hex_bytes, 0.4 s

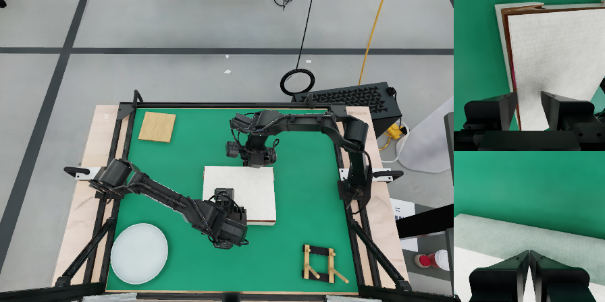R 62 945 361, -28 90 -34, 96 29 -3, 0. L 6 918 167, 35 89 29, 3 -32 95, 33. Camera 1012, -1 91 40, 100 1 0

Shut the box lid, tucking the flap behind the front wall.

8367FF7E98007FF800FFF7FE7DA8069567FF77396C
